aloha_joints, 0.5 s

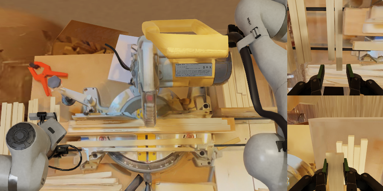R joints -16 43 7 -71 11 110 -11, 727 -388 164, -2 26 -97, -3 -97 -26, 33. L joints -1 -12 -6 -159 2 149 -8, 382 259 115, 2 4 -100, 1 -100 -4, 50. Camera 182 -33 1290, 31 -2 -95, -6 -100 0
[-0.025, -0.207, -0.112, -2.781, 0.037, 2.593, -0.143, 0.55, -0.276, 0.758, 0.123, -1.232, 0.186, 1.911, -0.196, 0.36]

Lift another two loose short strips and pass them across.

[-0.014, -0.179, -0.122, -2.772, 0.043, 2.616, -0.160, 0.56, -0.278, 0.779, 0.117, -1.207, 0.161, 1.880, -0.212, 0.00]
